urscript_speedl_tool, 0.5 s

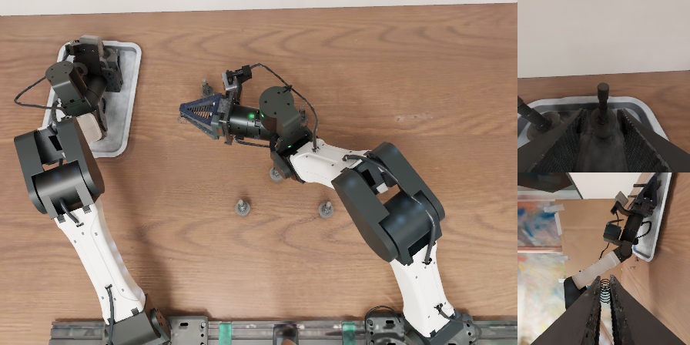R -157 717 370, -98 -1 20, -1 100 0, 15. L -387 860 595, 10 29 95, 99 1 -10, 38. Camera 895, -3 94 33, 100 3 0

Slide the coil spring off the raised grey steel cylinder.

speedl(in_tool([0.000, 0.000, 0.000, 0.00, 0.00, 0.00]), a=5) # right
rq_move(231) # right
speedl(in_tool([0.105, 0.017, -0.102, -0.02, -0.03, 0.00]), a=5) # left
rq_move(153) # left
